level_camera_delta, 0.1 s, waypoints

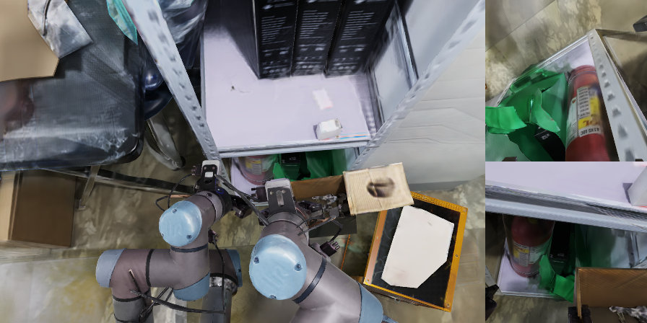R 56 779 138, 14 89 44, 98 -19 8, 4. L -86 945 207, 25 88 41, -86 1 52, 87. Camera 1555, -6 96 29, 100 6 0

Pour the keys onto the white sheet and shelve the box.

R588563462478497485496
